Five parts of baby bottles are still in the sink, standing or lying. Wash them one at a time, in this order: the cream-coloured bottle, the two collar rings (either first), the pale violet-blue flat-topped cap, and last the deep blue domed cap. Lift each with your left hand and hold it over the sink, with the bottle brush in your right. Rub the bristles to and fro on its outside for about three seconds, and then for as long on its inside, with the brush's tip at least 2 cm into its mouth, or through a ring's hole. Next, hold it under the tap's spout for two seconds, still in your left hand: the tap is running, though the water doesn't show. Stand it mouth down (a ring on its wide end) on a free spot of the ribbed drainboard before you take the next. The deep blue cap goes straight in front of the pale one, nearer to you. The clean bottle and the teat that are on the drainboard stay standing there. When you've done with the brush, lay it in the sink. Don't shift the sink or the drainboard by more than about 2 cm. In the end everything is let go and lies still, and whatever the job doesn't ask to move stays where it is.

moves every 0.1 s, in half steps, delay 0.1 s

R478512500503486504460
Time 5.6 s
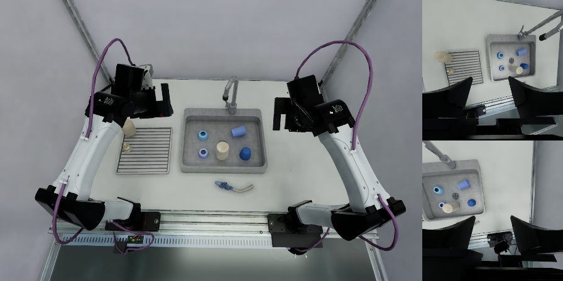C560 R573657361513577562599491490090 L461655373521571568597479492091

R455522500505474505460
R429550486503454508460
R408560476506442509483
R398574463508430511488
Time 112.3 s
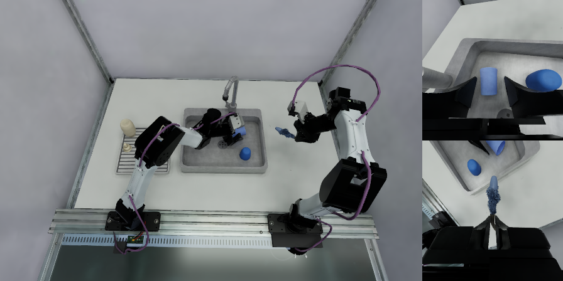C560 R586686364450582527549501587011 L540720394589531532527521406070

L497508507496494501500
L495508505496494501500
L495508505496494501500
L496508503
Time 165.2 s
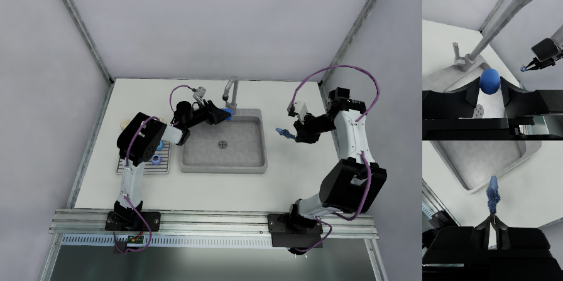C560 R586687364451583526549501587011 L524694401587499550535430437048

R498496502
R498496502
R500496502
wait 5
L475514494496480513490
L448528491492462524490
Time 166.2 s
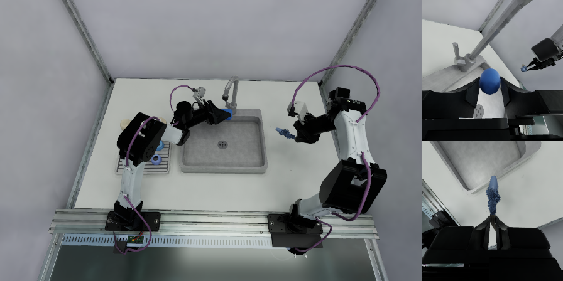C560 R586686364451583527549501587011 L523695401587499550535430438048

L412538453484448537490
L393528421484442546490
L375526390483442552490
L370530373480446558490
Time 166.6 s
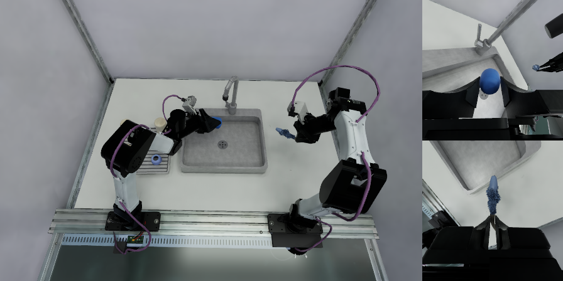C560 R586686364451583527549501587011 L509700392572518567559433455048

L362542374476450561490
L354552377473454564490
L348560387471460564490
L347566391467466565490
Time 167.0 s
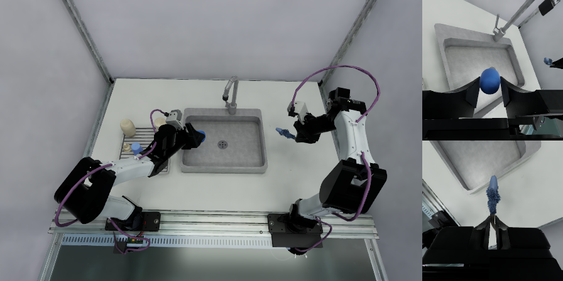C560 R586686364451583527549501587011 L488697371547537580582449475048

L343568404466474563490
L343568414464480561490
L336572432464482559490
L330570447465484557490
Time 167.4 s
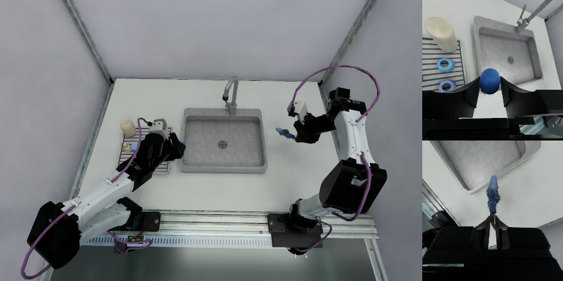C560 R586686364451583527549501587011 L467699361527551582594466490048

L329570461467484555490
L334564470468486548490
L348564480470486540490
L362564488471486532490
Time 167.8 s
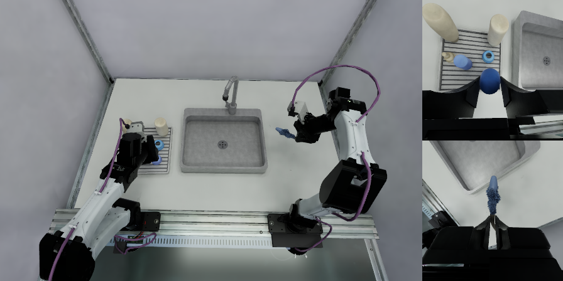C560 R586686364451583527549501587011 L441703360502561579599486509048

L405574488475494521490
L443580488478500512490
L483576485483506505490
L502566487488508500490
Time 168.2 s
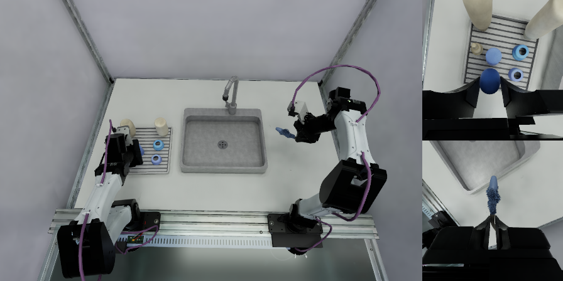C560 R586686364451583527549501587011 L424715356487572569598499519048

L506538497496506499490
L506520501
L505506505
L505502505
